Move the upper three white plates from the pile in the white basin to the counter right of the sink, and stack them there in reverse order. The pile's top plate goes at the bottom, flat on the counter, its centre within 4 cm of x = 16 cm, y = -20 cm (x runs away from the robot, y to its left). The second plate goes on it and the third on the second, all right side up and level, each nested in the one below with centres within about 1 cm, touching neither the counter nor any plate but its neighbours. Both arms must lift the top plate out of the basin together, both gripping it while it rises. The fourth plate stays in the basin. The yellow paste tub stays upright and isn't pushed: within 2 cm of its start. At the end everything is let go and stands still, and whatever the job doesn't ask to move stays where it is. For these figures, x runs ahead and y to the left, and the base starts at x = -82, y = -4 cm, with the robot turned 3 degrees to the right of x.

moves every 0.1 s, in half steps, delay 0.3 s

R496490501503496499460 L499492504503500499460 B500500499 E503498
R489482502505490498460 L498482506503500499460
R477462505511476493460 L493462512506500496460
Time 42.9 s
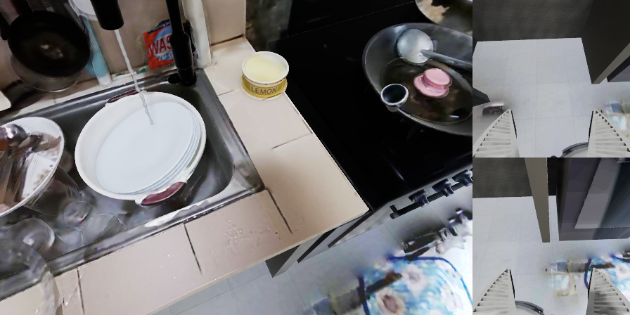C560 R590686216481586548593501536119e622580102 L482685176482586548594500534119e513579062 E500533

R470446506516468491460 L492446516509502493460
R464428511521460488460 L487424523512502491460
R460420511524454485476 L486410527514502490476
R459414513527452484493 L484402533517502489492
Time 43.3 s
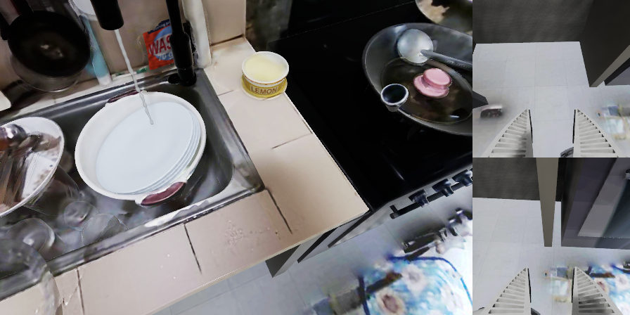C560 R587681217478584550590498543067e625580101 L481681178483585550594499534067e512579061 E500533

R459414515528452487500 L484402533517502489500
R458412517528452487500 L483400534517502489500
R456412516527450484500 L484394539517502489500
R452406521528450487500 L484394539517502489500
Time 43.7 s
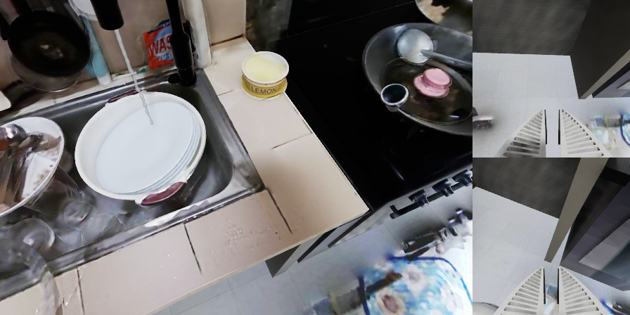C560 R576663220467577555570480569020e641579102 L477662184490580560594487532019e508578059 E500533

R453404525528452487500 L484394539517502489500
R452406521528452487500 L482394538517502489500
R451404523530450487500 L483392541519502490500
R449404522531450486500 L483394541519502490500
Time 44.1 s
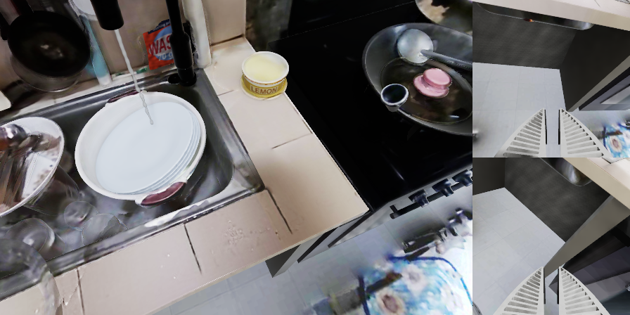C560 R566646222455570555541462583020e656575111 L474642191497573568593476529019e504577060 E500533

R449406522529450485500 L485394541517500489500
R449402524528452487500 L489402543516496486500
R451402525530452487500 L484414539512492485500
R448406522530450487500 L488432538507486479500
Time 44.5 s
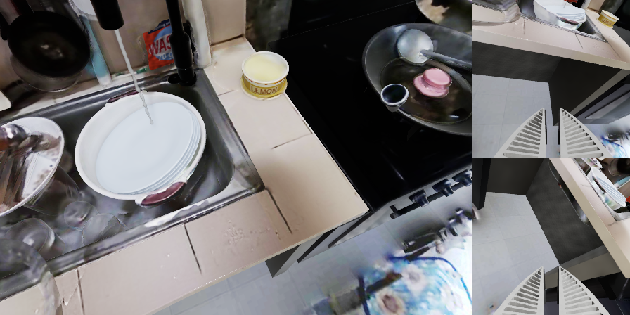C560 R556628225443565550508444582020e667569125 L471621198504564576590465525019e499577064 E500533

R449410522530450487500 L491442542505480474500e483498534
R451414525530452487500 L500454547505476470500
R451418523528452487500 L505460551504472465500
R451420525528452487500 L519460554505472463500e553520570
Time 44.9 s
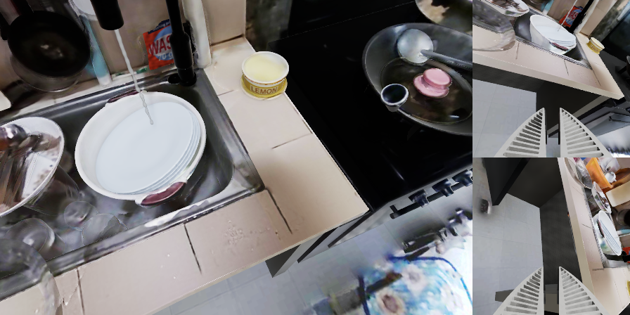C560 R545611227432562540477431568020e671561141 L471605206507557582583451528019e493575068 E500533

R450418527529452489500 L519460554505474463500e543512558
R451426523527458491500 L513466545503476469500
R456434520524462492500 L512472538503480474500
R469452516517474493500 L511478527502488482500e497500503
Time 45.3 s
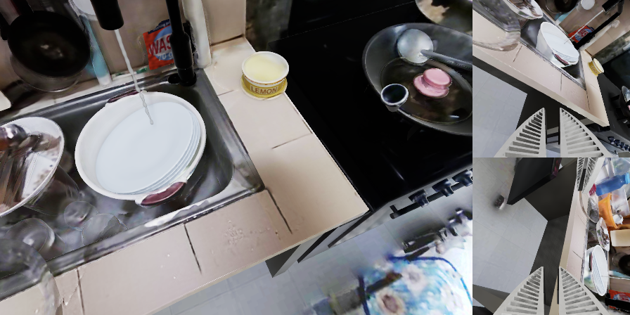C560 R535597230427562527451424542020e667555155 L472598215504554584563433540019e499578079 E500533

R478464513512484496500 L507486517502492488500e478496486
R490484505507492498500 L494502500499494496500
R497494503 L497504497
hold
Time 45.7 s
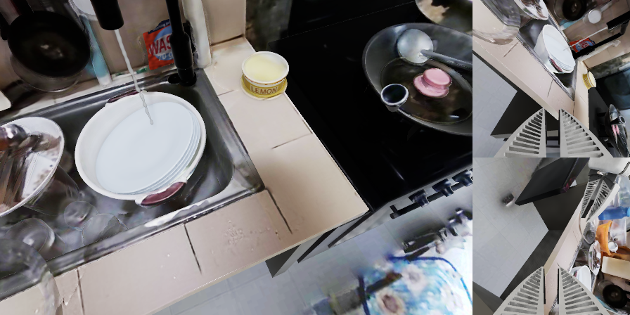C560 R528587232425563519440423521020e660552166 L475592222503552585547424545019e504579085 E500533

hold
hold
hold
hold
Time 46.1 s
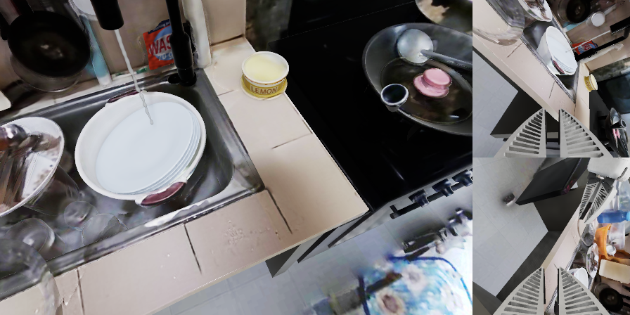C560 R527585233425563518439423517020e658551168 L474593222502553585544423546019e502578083 E500533

hold
B505500500
B510500500
B515501500
B519501500
B521501500
B522501500
B522501500
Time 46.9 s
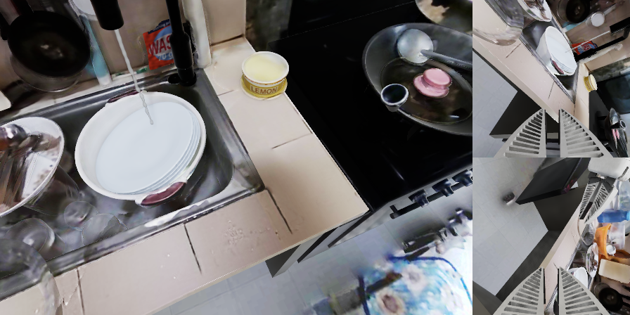C560 R527585234425563518439423517020e658551168 L474593223502552585544423546019e502578083 E500533

B522502500
B522502500
B522502500
B523502499
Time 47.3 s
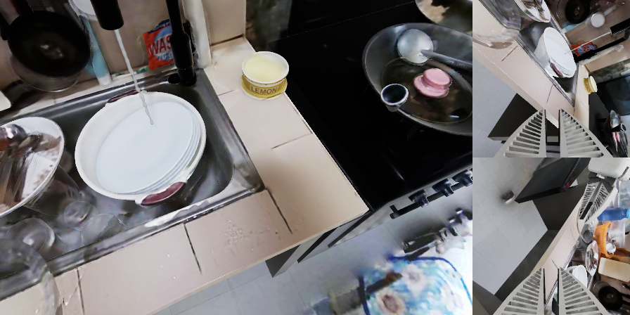C560 R525585238425563518439423517020e656551173 L472593227502552585544423546019e500578088 E500533

B523503500
B523503500
B523503500
B522503500
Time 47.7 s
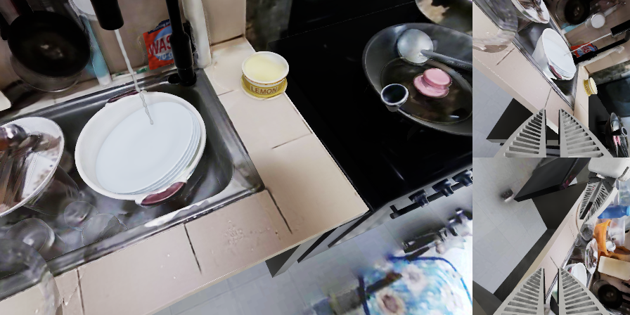C560 R523585243425563518439423517020e654551178 L470593232502552585544423546019e498578093 E500533

B522503500
B522503500
B522503500
B522503500
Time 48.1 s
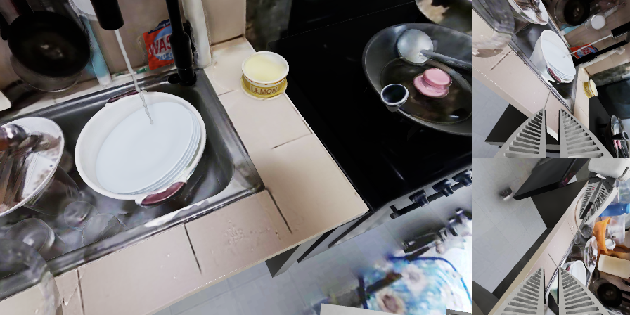C560 R522585248425563518439423517020e653551182 L469593237502552585544423546019e496578097 E500533

B522503500
B522503500
B522503500
B523503500
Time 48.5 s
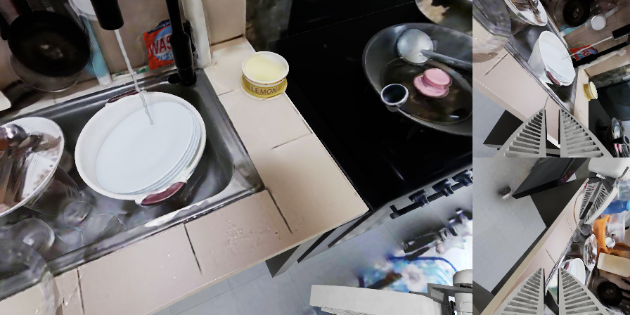C560 R519585253425563518439423517020e650551187 L467593242502552585544423546019e494578102 E500533

B523503500
B523503500
B523503500
B522503500
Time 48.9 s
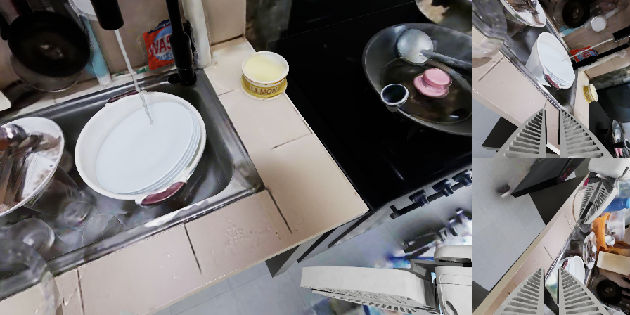C560 R517585257425563518439423517020e649551192 L465593246502552585544423546019e492578107 E500533

B522503500
B522503500
B522503500
B522503500
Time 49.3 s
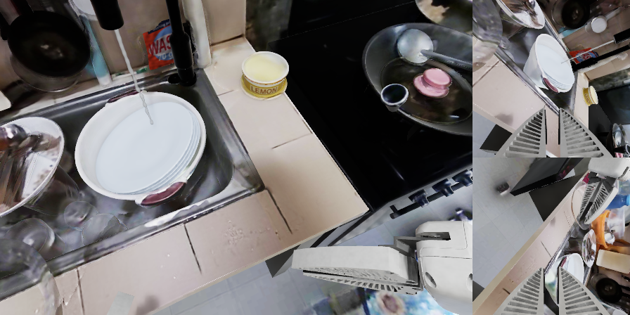C560 R516585262425563518439423517020e647551197 L463593251502552585544423546019e490578112 E500533

B522503500
B522503500
B523503500
B523503500
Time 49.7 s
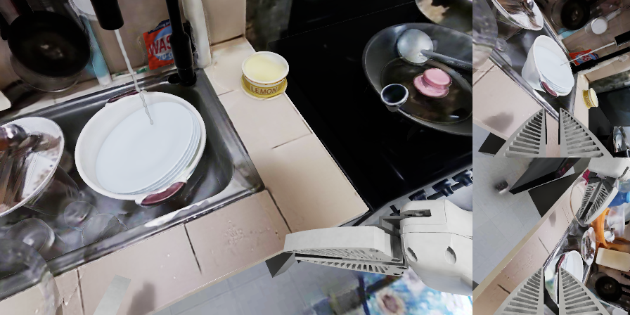C560 R514585266425563518439423517020e645551201 L461593255502552585544423546019e489578116 E500533

B523503500
B523503500
B522503500
B522503500
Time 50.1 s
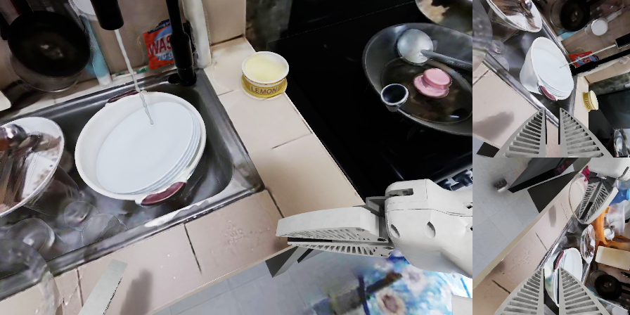C560 R512585271425563518439423517020e643551206 L459593260502552585544423546019e486578121 E500533

B522503500
B522503500
B522503500
B522503500
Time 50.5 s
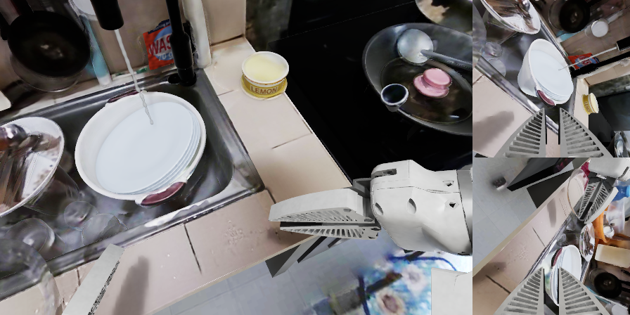C560 R510585276425563518439423517020e641551211 L457593265502552585544423546019e485578126 E500533

B522503500
B523503500
B523503500
B523503500
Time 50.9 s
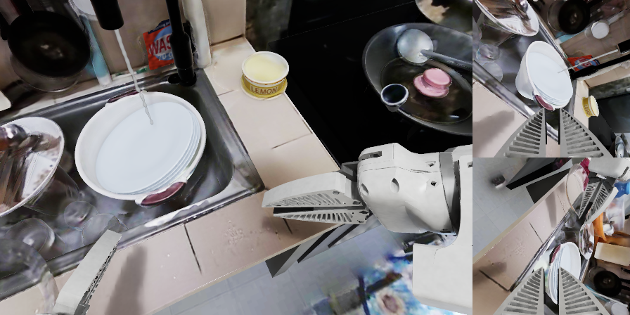C560 R508585281425563518439423517020e639551215 L455593269502552585544423546019e483578130 E500533

B523503500
B522503500
B522503500
B522503500
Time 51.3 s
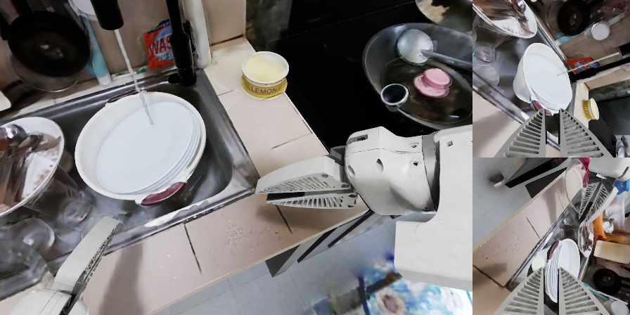C560 R506585285425563518439423517020e637551220 L453593274502552585544423546019e481578135 E500533

B522503500
B522503500
B522503500
B522503500
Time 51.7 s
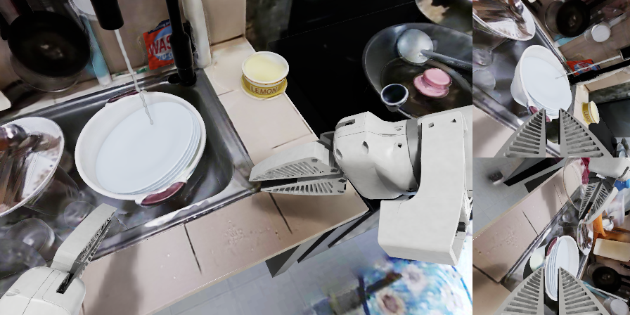C560 R504585289425563518439423517020e635551224 L451593278502552585544423546019e479578139 E500533

B523503500
B523503500
B523503500
B523503500
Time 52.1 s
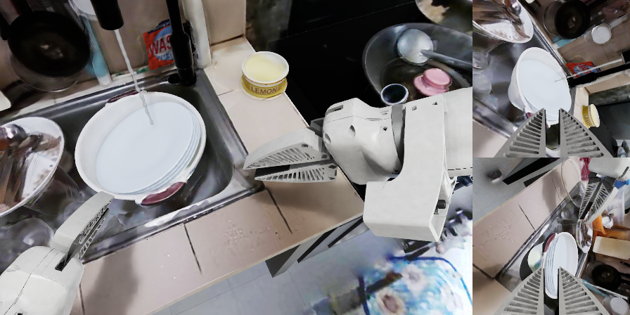C560 R502585294425563518439423517020e633551229 L449593283502552585544423546019e477578144 E500533

B522503500
B522503500
B522503500
B522503500
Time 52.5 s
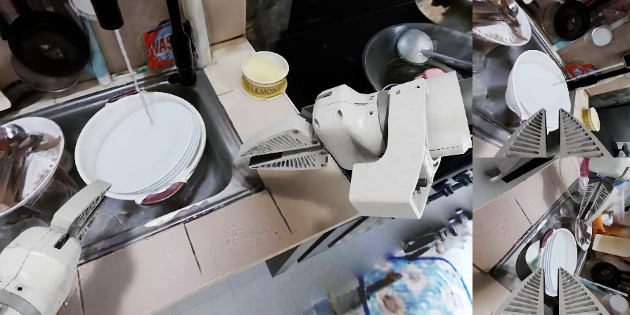C560 R500585299425563518439423517020e631551233 L447593288502552585544423546019e475578148 E500533

B522503500
B522503500
B522503500
B523503500
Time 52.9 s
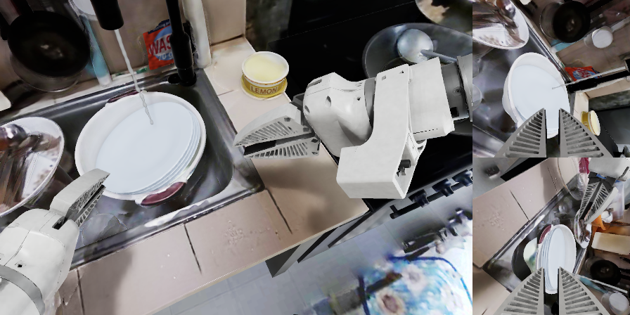C560 R498585304425563518439423517020e629551238 L445593293502552585544423546019e473578153 E500533

B523503500
B523503500
B523503500
B522503500
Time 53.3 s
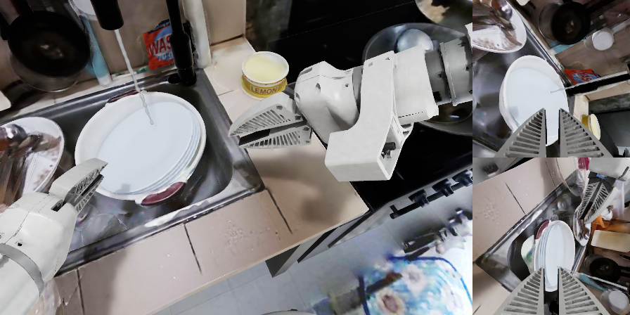C560 R496585308425563518439423517020e627551243 L443593297502552585544423546019e471578158 E500533

B522503500
B522503500
B522503500
B522503500
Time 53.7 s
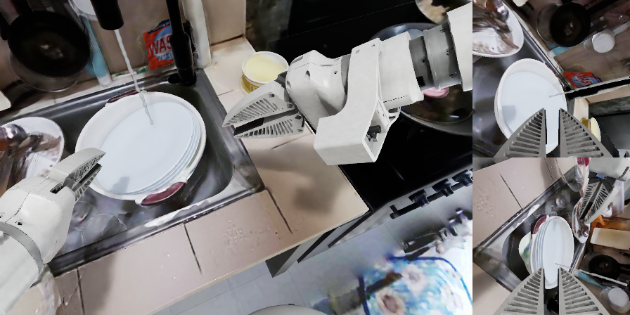C560 R494585313425563518439423517020e625551248 L441593302502552585544423546019e469578163 E500533

B522503500
B517503500
B513502500
B508502500
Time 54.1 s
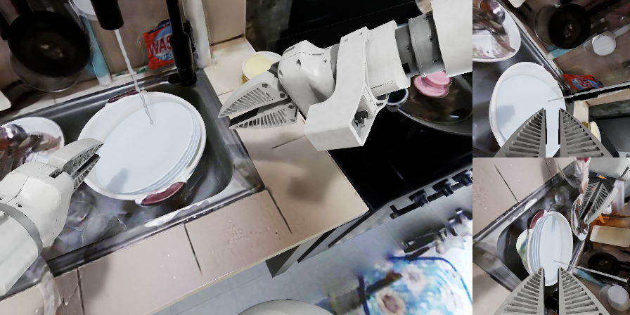C560 R492585318425563518439423517020e623551252 L440593307502552585544423546019e467578167 E500533

B505502500
hold
hold
hold
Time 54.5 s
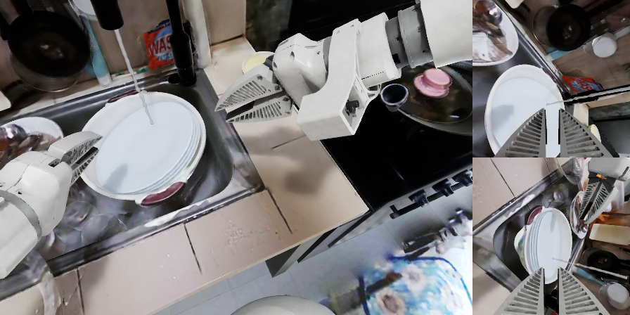C560 R491585321425563518439423517020e622551255 L438593309502552585544423546019e466578170 E500533

hold
R494506500 L500506506499496496500
R489512500 L497512514498492493500
R474526501501500498500 L495528530498480482500e517504511
R463536504 L494536547498472476500e529504519
R450546503499498497500 L489552554497462467500
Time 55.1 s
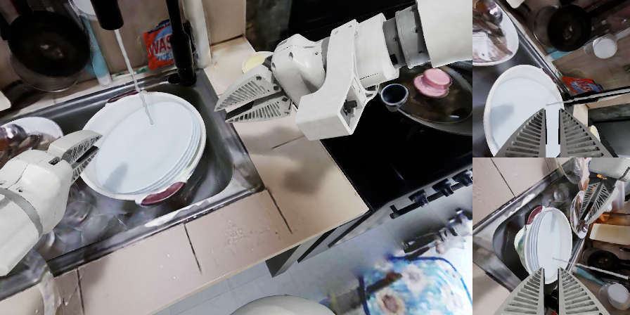C560 R491586321425563518439423517020e622551255 L438593310502552585543423546019e466578171 E500533

R441554504499498496500 L490556562496458463500
R441546504 L496552571497458461500
R448536503501500498500 L497550573499458461500e530490558
R465524502 L497550573499458461500e515484559
